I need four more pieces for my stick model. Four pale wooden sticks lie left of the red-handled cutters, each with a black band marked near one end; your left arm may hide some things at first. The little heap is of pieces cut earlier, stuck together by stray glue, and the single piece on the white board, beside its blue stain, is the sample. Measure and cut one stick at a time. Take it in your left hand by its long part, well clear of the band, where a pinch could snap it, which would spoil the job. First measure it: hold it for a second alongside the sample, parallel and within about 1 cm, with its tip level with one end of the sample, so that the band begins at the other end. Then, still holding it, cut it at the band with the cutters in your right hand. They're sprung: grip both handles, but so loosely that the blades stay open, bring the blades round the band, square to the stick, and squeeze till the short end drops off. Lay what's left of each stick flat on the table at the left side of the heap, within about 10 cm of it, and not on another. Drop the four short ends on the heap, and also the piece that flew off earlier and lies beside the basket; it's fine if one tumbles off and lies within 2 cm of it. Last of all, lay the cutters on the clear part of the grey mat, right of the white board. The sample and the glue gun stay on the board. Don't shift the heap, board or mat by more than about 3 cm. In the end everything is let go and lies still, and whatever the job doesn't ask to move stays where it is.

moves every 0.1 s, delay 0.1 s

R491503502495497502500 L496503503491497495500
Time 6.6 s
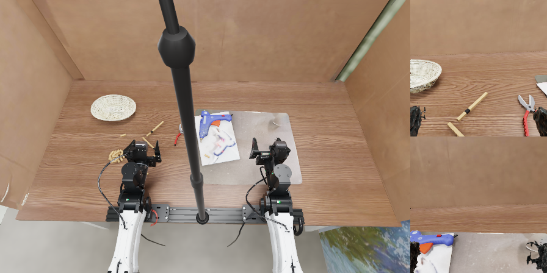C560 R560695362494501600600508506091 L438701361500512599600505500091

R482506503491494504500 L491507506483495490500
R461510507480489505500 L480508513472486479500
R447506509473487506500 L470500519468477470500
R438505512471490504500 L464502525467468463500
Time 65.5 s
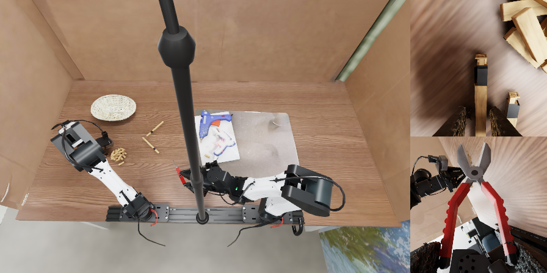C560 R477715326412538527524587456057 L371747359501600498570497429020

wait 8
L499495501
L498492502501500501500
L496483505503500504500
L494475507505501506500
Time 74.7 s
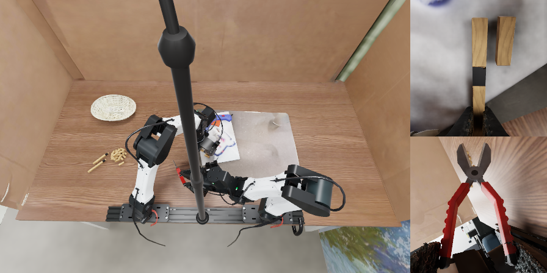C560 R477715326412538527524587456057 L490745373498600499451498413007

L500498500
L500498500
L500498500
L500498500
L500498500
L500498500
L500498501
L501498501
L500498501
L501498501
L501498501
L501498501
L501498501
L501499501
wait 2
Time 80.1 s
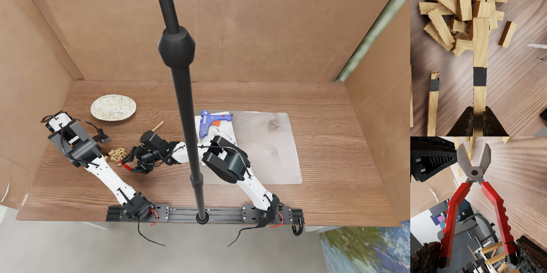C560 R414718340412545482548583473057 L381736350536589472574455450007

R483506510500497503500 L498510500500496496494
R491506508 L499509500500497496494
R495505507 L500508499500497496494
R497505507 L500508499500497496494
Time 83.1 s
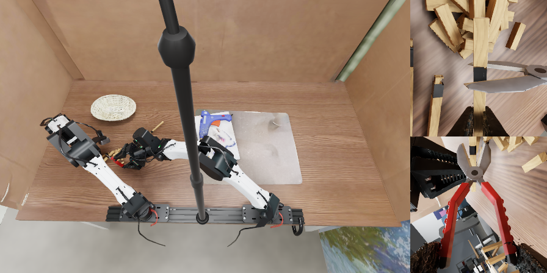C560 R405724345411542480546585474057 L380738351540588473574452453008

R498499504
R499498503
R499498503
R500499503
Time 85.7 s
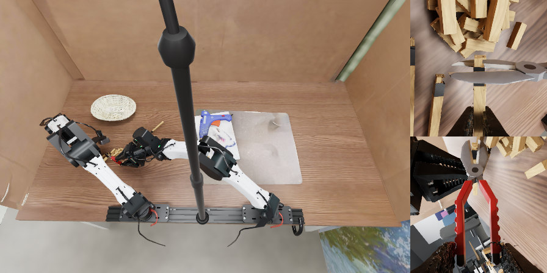C560 R405723347411541481545586474034 L380738351540588473574452453008

R501502499
R501502499
R501502499
R501502499
R501502499
R501502500
R501502500
hold
R501502499
hold
hold
R501502500
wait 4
R501501500500500499522
R501501500500500499522
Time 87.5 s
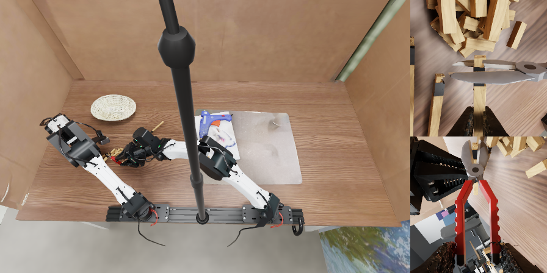C560 R405724347411541481545586474044 L380738350540588473574452453008

R500501500500500499512
hold
hold
hold
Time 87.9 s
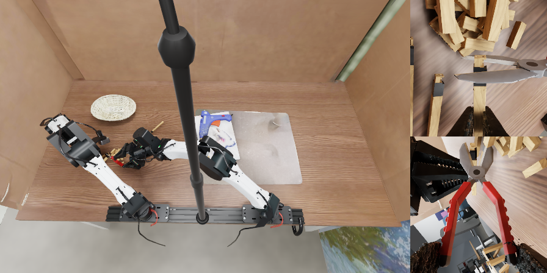C560 R405724346411541481545585474057 L380738350540588473574452453008

R500497498
R501495497
R505490491500499500500
R509485486
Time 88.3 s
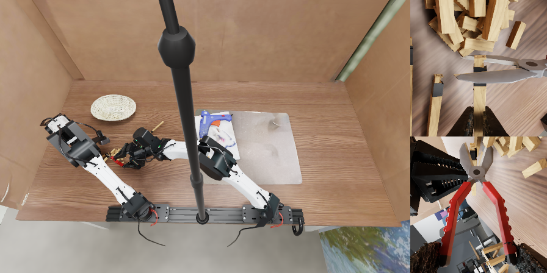C560 R405724346411542481545585474057 L380738350540588473574452453008

R517473481501499500500 L497499505503501504494
R519459478501498502500 L493497509506502507494
R529453476502502503500 L486493521512505516494
R536449477503506504500 L481487531517508522494
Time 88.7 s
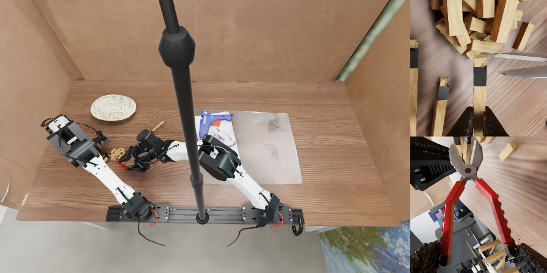C560 R414724341414547479551581472057 L378741352535591477576458451008

R551455482504512504500 L482485539519511525494
R561463487504518503500 L484489542518513525494
R569475489503521502500 L489499537513513521494
R571482491502523502500 L493506532509512518494
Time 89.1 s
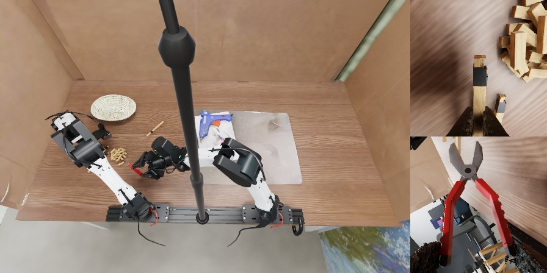C560 R435718333413549491549581467057 L373742366510599496575489435008

R571484493503524504500 L496507519505508512494
R572485494503524507500 L498505510502505508494
R570485496503523509500 L498502502500503505494
R568488496502523510500 L498502500499501503494
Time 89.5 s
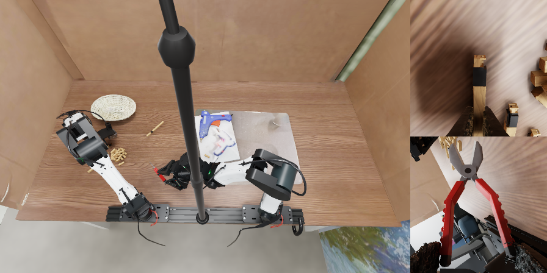C560 R462718327413547510540582460057 L374746370503600499571497430008

R551487499502519510500 L499501500
R536487502502515510500 L498501501
R517486505502510508500
R506487505502507506500 L498501501
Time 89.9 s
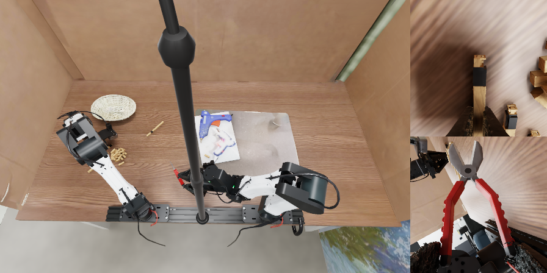C560 R477719325413543524530585456057 L374747370503600498571497430008

R500486504502504506500 L498501501499501503514
R499486502502503506500 L498501501499501502514
R499487501501502505500 L498500501499501502510
R499487501501502505500 L498500502
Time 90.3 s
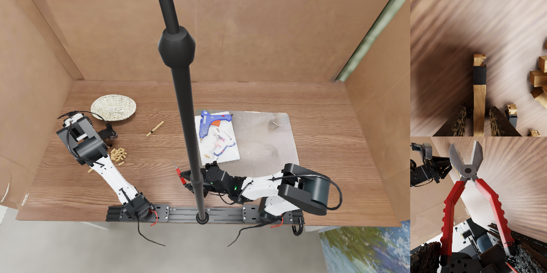C560 R477718325413541526528585456057 L374747370503600498571497429020

R499488501501501504500 L498501501
R499493501 L498500501
R499497500
hold
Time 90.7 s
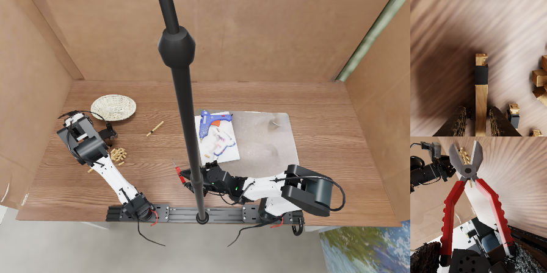C560 R477715326412538527524587456057 L373747370501600497570497429020

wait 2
L499496502501500501500
L498492503502500502500
L497482506504498504500
L496472509507497506500
L502464514509485506500
L509457516510473506500
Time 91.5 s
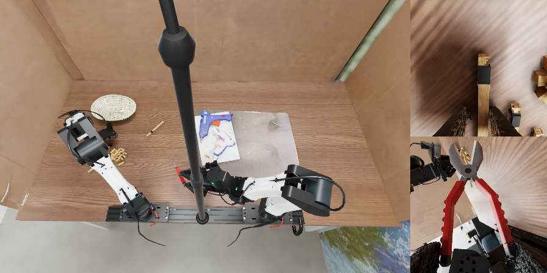C560 R477715326412538527524587456057 L373744372499600500572501430020

L520460519510456503500
L529467518509444499500
L535476517508436496500
L537482517507432494500
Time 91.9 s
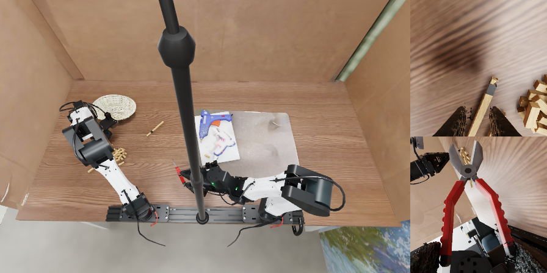C560 R477715326412538527524587456057 L381736379494600506594508466020

L538485517506430493505
L537487517506429493505
L537487518506428493505
L537486518505428493500
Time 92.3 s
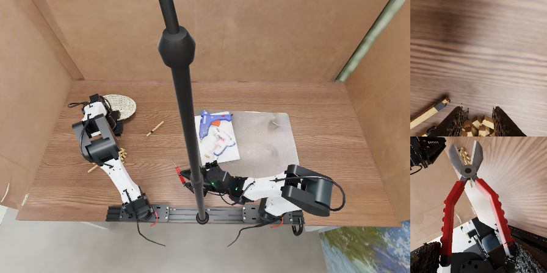C560 R477715326412538527524587456057 L394736386496600506596502528026

L537486518505428493500
L536486521506427494500
L534485524506427494506
L534486526506427494506
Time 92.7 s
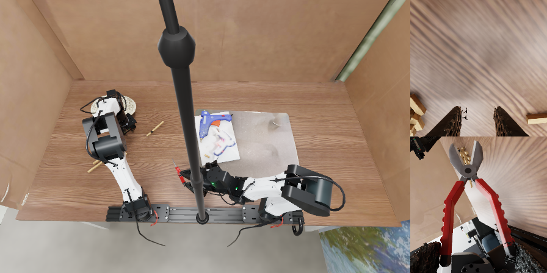C560 R477715326412538527524587456057 L408735391497600505559498581030

L534488526505427493505
L535493524504427492500
L535497522503429492500
L535497522503431492500
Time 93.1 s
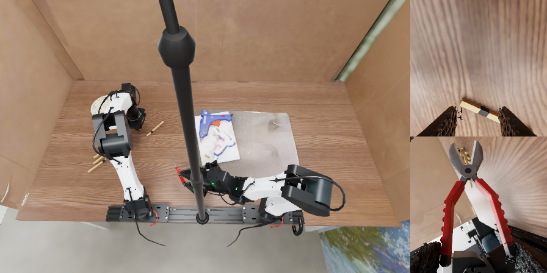C560 R477715326412538527524587456057 L420733398498600507498493600035

L533501521502446493500
L530504519501460495500
L521505514500475496500
L514504510499485498500
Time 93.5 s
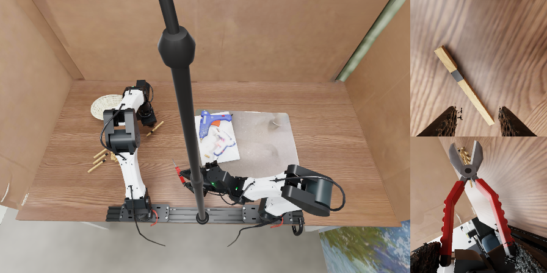C560 R477715326412538527524587456057 L431736404499600507458494590035

L506499506500491499500
L502496505501494499500
L500495503501496499500
L500495503501497499500
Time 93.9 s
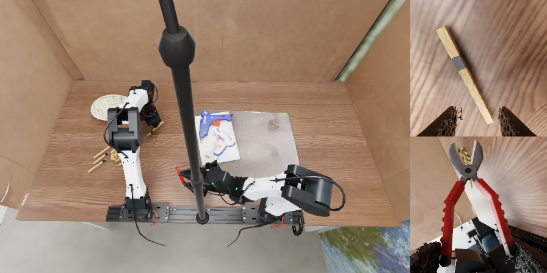C560 R477715326412538527524587456057 L433738404499600506453495588035

L500495503
L500495503
L500495503
L500497501
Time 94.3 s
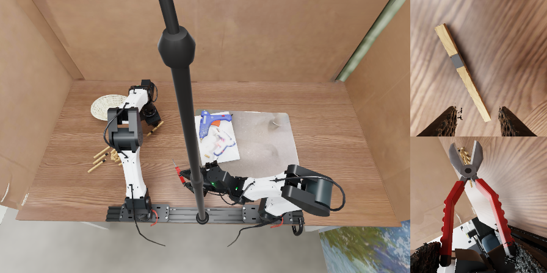C560 R477715326412538527524587456057 L433737405500600507451494587035

hold
hold
hold
L501504499499500500500
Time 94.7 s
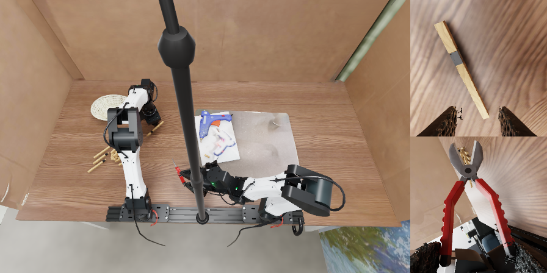C560 R477715326412538527524587456057 L433736405500600507451494587035

L502508499498501500500
L503518498495501500500
L504526498493501500500
L504527498494501500500
L504523499495501500500
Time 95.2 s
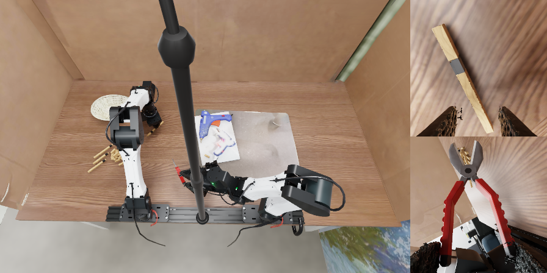C560 R477715326412538527524587456057 L433743404500600500451500587035

L503514501
L502508502
L502504502
L502502502
